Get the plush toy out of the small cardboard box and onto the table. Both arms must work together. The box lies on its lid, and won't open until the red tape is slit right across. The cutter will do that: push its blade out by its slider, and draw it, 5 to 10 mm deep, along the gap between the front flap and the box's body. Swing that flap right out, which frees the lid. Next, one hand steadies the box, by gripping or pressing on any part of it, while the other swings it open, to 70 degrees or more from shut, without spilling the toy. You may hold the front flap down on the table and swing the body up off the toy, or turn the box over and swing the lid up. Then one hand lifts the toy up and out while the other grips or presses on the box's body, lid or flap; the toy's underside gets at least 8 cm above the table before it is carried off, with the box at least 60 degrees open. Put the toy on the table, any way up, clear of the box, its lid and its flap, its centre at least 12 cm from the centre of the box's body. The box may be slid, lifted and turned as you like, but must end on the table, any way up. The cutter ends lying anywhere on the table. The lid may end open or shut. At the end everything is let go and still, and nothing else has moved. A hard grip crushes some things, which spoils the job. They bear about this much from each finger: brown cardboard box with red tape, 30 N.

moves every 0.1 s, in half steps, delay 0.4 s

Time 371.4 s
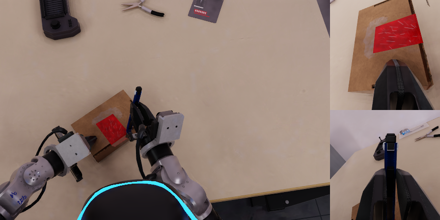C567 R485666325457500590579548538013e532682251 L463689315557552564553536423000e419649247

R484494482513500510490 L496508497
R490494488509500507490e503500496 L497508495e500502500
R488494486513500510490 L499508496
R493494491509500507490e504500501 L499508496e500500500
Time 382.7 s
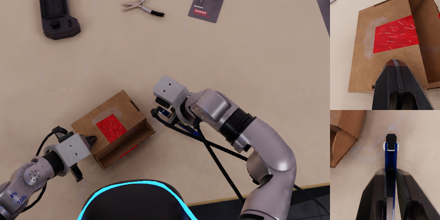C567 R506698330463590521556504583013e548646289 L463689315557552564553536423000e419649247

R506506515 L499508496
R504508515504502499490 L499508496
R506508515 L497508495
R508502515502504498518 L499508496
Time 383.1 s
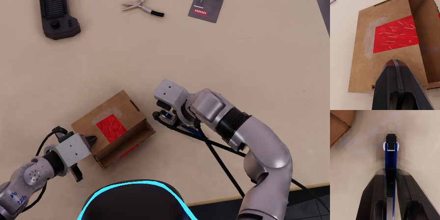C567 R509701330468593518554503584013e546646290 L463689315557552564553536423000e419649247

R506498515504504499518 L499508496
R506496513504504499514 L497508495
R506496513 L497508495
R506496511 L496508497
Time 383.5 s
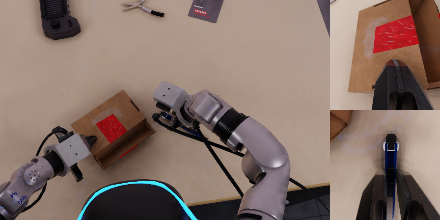C567 R508703330468593518553502585014e546646290 L463689315557552564553536423000e419649247

R506494511 L496508497
R505496511 L497508495
R505496509 L499506496
R503496507 L499508496
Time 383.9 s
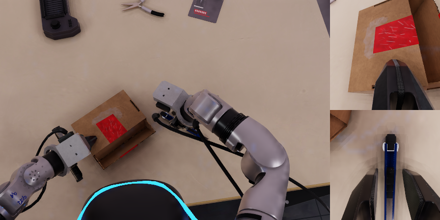C567 R508704330468593518553502585029e545646290 L463689315557552564553536423000e419649247

R500496502 L497508495
L496508497
L497508495
L497508495
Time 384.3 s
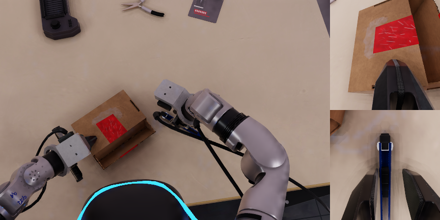C567 R509704331469593519554501584029e545646290 L463689315557552564553536423000e419649247

L499508496
L497508495
L496508497
L497508495
L497508495
L499508496
L496508497
R496470497 L497508495
R494440497500498502500 L497508495
R474418482506494515481 L499508496
R451418465508488525481 L497508495
R430434453513484534484 L497508495
R422450450515482538493 L497508495
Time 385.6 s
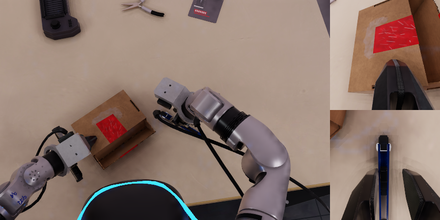C567 R509698332470593521554498584029e547645290 L463689315557552564553536423000e419649247

R442468465512486530500 L496508497
R438478469514486532496 L496508497
R432492464517486535500 L497508495
R446498468512488528500 L499508496
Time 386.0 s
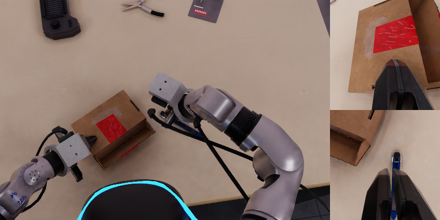C567 R502688327456587524549500587004e551643288 L463689315557552564553536423000e419649247

R453508475511490524500 L499508496
R462528480509492520500 L497508495
R477548480508494513500 L499508496
R492552483505496507500 L496508497
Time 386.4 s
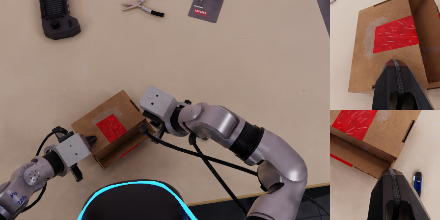C567 R493687321441576527542501591000e554649285 L463689315557552564553536423000e419649247

R505548482 L497508495
R507542481 L497508495
R506530485 L499508496
R506526489 L497508495
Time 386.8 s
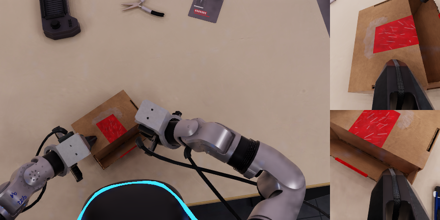C567 R488692318433569528539501592000e555654282 L463689315557552564553536423000e419649247

R503526490 L497508495
R506528489 L496508497
R503522490 L496508497
R501520492 L497508495
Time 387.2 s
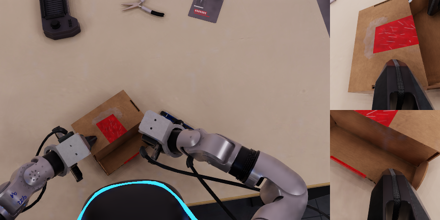C567 R489698316432568528538500592000e556658279 L463689315557552564553536423000e419649247

R499522494 L499508496
R499524494 L499506496
R497524493 L497508495
R499518494 L497508495
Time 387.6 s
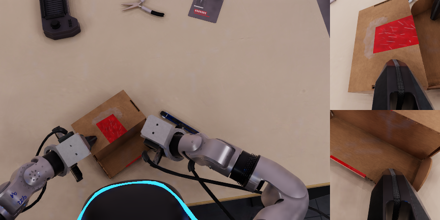C567 R490701315432568528538500592000e557659278 L463689315557552564553536423000e419649247

R501516492 L496508497
R504516488 L497508495
R504516488 L499508496
R504516488 L499506496
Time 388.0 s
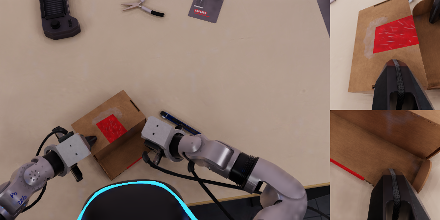C567 R490703315431567529538499593000e556660277 L463689315557552564553536423000e419649247

R504516488 L496508497
R504516488 L497508495
R503516490 L497508495
R503516490 L497508495
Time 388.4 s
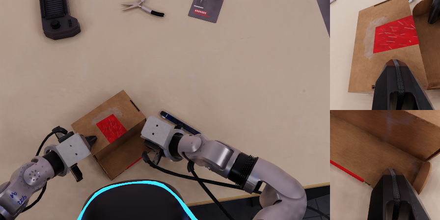C567 R490703315431566529538499593000e556660277 L463689315557552564553536423000e419649247

R503512490 L496508497
R503512490 L496508497
R503512490 L497508495
R503512490 L499508496
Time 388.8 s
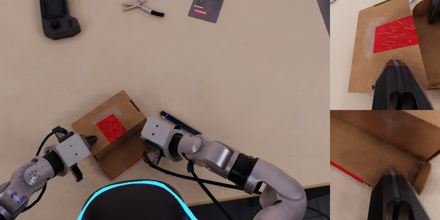C567 R489703315430566529538499593000e556660277 L463689315557552564553536423000e419649246

R503512490 L499508496
R503512490 L499508496
R503512490 L499508496
R503512490 L497508495
R503512490 L496508497
R503512490 L496508497
R503512490 L503488490495486495500
R503512490 L512468484494472489500
R503512490 L522472475490460482500
R503512490 L536476477495460479500
R503512490 L541478480499458480500
R505512491 L541482482501458482500
R503512490 L535492483499458482500
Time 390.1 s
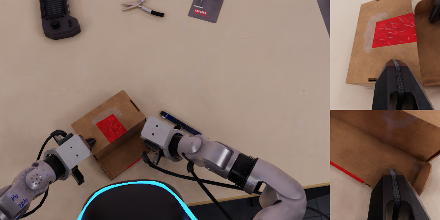C567 R489703315430566529538499593000e556660277 L463689312549556567564530429000e419649245

R503512490 L526500486499458482500
R505514491 L510520497499460482500
R503512490 L499534508498462484500
R505512491 L487522522501474490500
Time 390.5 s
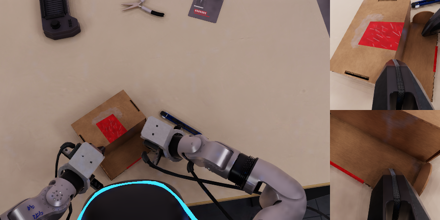C567 R489703315430565529538499593000e556660277 L469688308537553576581522445000e420653244

R503512490 L482500530505486495500
R505512491 L482474528507496497500
R503514490 L488456527507498495500
R505514491 L483440534507498497500
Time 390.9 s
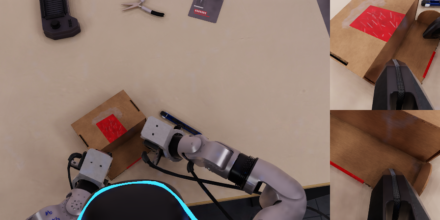C567 R489703315430565529538499593000e556660277 L471694307524554581593512465000e424662244

R505512491 L478434537507498497500
R505512491 L472436542505498497500
R505512491 L467440546505496497500
R505512491 L462448553505496497500
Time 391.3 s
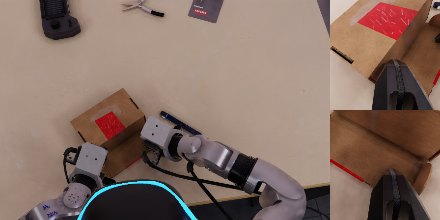C567 R489703315430565530538499593000e556660277 L468692311522554581594511467000e424661245

R505512491 L458456555505496497500
R505510493 L455466558
R505510493 L453474560
R505510493 L453484558
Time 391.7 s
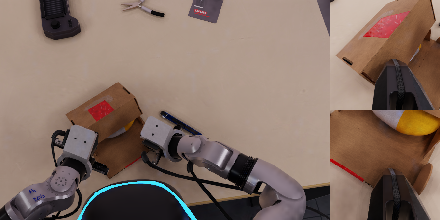C567 R489703315430565530538499592000e556660277 L463683317522553582594511467000e422655249

R505510493 L454492554
R505510493 L459500547
R505510493 L466504542
R505510493 L478500525
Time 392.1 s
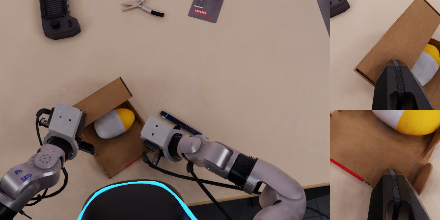C567 R489703315430565530538499592000e556660277 L456679326523552582594510468000e421652252

R505510493 L488498512
R505510493 L500474502500500502514
R505510493 L502452498500500502507
R505510493 L527454478490508501525
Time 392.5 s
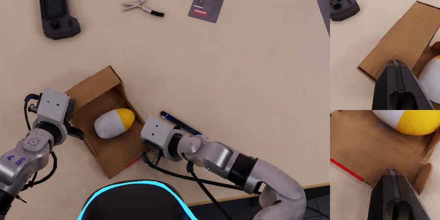C567 R489703315430565530538499592000e556660277 L450679334522551583595510469000e422651255

R505510493 L554456463486514496519
R505510493 L546470472490512497513
R505510493 L545480470488512496529e505498511
R505510493 L542480474488512496528
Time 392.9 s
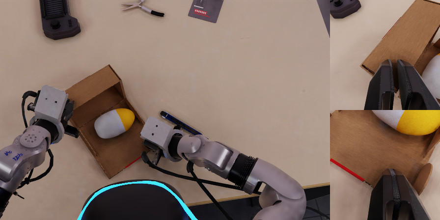C567 R489703315430565529538499592000e556660277 L449678333521556580594511468012e422649256

R505510493 L546478472488512496516
R505510493 L531478484496508497500
R505510493 L528482488497506495527
R505510493 L525480492499506496527
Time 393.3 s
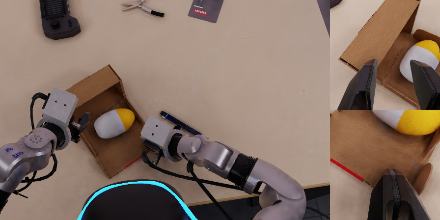C567 R489703315430565529538499592000e556660277 L457677326527565571591506460046e422647257

R505510493 L527480492497506495516
R505510493 L525482492499506496500
R505510493 L521484493499504496500
R505510493 L519484495500504498500
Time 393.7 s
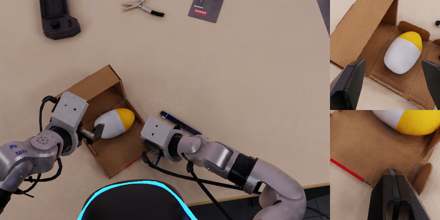C567 R489703315430565529538499592000e556660277 L462677322531570565589503455072e423647259

R505510493 L521482497500504498500
R505510493 L521484495501504496500
R505510493 L518484499501504496500
R505510493 L512484502
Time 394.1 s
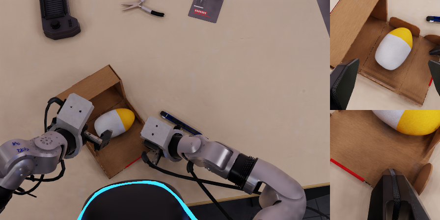C567 R489703315430565529538499592000e556660277 L464677319533573560588500452081e423647260

R505510493 L509484505
R505510493 L505482509505498497500e503506505
R505510493 L505482509505498497500
R505510493 L505480509507498495500
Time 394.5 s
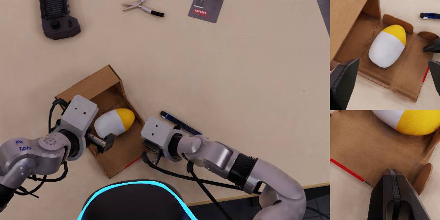C567 R489703315430565529538499592000e556660277 L467677317534575557586499450081e424647261

R505510493 L501486508507498497500
R505510493 L505490505
R505510493 L501494504
R505510493
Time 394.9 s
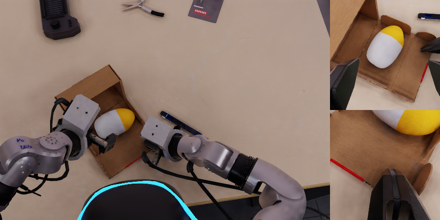C567 R489703315430565529538499592000e556660277 L467676317534575557586499450081e424647262

R505510493
R505510493
R505510493
R505510493
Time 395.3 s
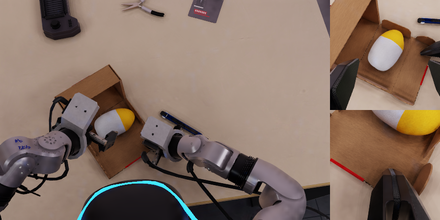C567 R489703315430565529538499592000e556660277 L468675318535573559587499450081e424647262

R505510493 L510520514503510510500
R505510493 L522536529507520523500
R505510493 L526552542510526532500
R505510493 L522556544511526536500
R505510493 L511564538508520529500
R505510493 L502564531507514521500
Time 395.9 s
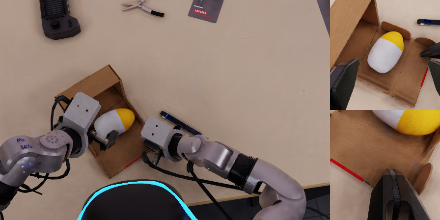C567 R489703315430565529538499592000e556660277 L469676319536572559585501447081e425648263

R505510493 L495544520504508513500
R505510493 L496536514505504507500
R505510493 L495538509
R505510493 L497532508
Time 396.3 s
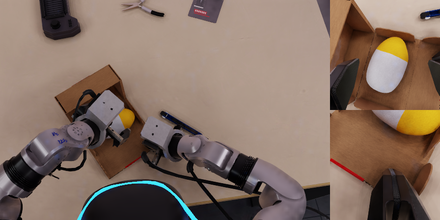C567 R489703315430565529538499592000e556660277 L474686326532576557575516436081e431650269

R505510493 L495526507
R505510493 L497522506
R505510493 L499522504500502500500
R505510493 L499516504
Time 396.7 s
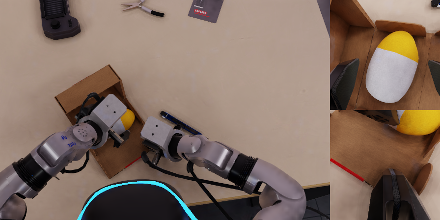C567 R489703315430565529538499592000e556660277 L473693328531576557573520435081e432652269

R505510493 L502514502497502495500
R505510493 L502514498495502493500
R505510493 L504516499491502491500
R505510493 L504516499491502491500
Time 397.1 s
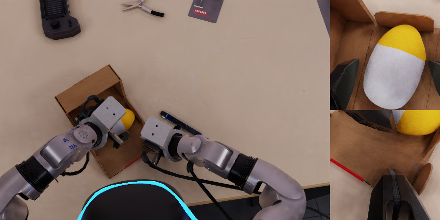C567 R489703315430565529538499592000e556660277 L472697328531576557573519435081e433654269

R505510493 L504512499493502493500
R505510493 L504504501499502496494
R505510493 L502502500500502498494
R505510493 L502500500502502500488
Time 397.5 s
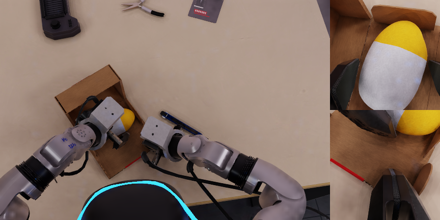C567 R489703315430565529538499593000e556660277 L472700328534577554574513434081e433654269

R505510493 L502500500502502500488
R505510493 L502500498502502502488
R505512493 L502500498500502500488
R505510493 L502498500500500500488
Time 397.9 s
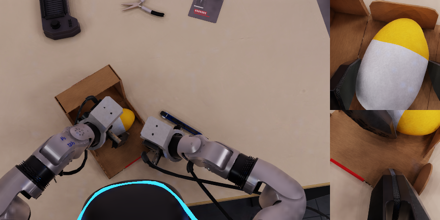C567 R489703315430565529538499593000e556660277 L472701328537577552574509434075e433655269

R505510493 L500500500500500500488
R505510493 L500498500500500500494
R505510493 L500498500500500500494
R505510493 L500500500500500500494
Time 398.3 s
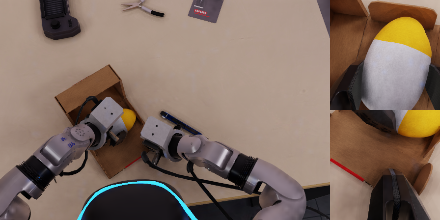C567 R489703315430565529538499593000e556660277 L473701328537577552574510433061e433655269

R505510493 L500500500500500500504
R505510493
R505510493
R505510493
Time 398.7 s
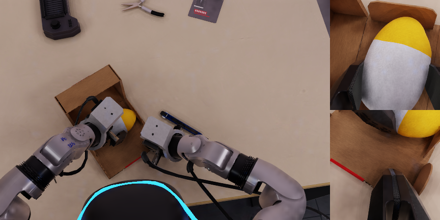C567 R489703315430565529538499593000e556660277 L473701328537577552574510433060e433654269

R505510493
R505510493
R505510493
R505510493
R505510493
R505510493
R505510493
R505510493
R505510493 L502476498
R505510493 L503454496
R505510493 L505430497
R505510493 L508418497
R505510493 L507442495
R505510493 L505442495
R505510493 L503432496
R505510493 L502430500
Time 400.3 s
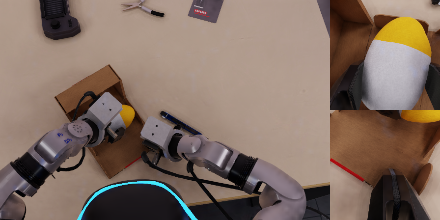C567 R489703315430565529538499593000e556660277 L472693328536577553574511433060e432651270

R505510493 L495432493
R505510493 L488428488
R505510493 L487438490
R505510493 L473474474
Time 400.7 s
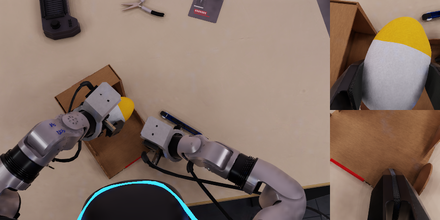C567 R489703315430565529538499593000e556660277 L473682328536577553574511433060e431646271

R505510493 L453502461
R505510493 L440510453
R505510493 L448506454
R505510493 L448506456505502497500
